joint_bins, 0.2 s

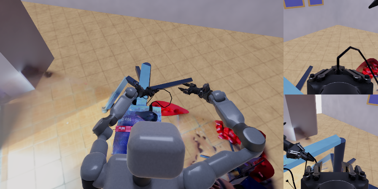R joints 35 26 -85 73 82 -5 -35, 696 -273 145, 61 64 -47, 72 -69 1, 55. L joints 6 -82 18 -43 -23 15 37, 735 -105 16, 47 -78 -42, -86 -52 0, 5. Camera -108 -5 1193, 56 3 -83, 5 -100 0

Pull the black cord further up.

128 128 128 128 128 128 128 156 128 128 128 128 128 128 128 0
